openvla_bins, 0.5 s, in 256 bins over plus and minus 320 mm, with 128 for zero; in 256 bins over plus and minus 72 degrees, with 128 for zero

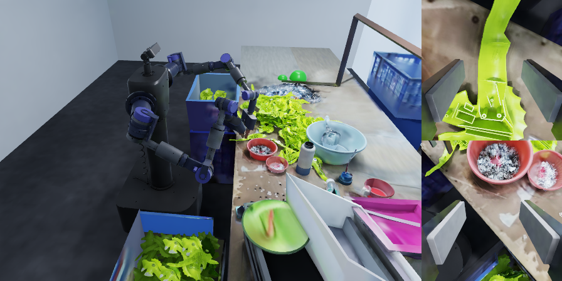R 168 -40 1634, 40 49 77, 67 42 -61, 50. L 239 -42 1980, -17 84 51, -30 -54 79, 53. Camera 1135, 0 -83 -56

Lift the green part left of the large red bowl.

128 128 128 128 128 128 143 127 140 137 128 128 128 151
